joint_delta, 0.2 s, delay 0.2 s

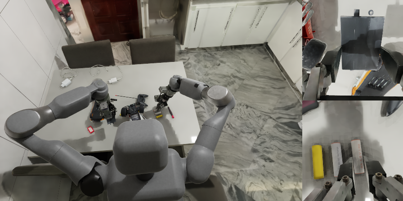R joints 46 56 -105 76 55 -1 -56, 524 -111 17, -10 41 -91, 97 24 0, 18. L joints 102 48 -73 -108 -20 -31 68, 409 213 162, 0 1 -100, -24 97 1, 55. Camera -143 -23 1163, 55 -3 -84, -8 -100 -1

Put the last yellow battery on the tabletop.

R565489512519515469448499 L500500500500500500500459
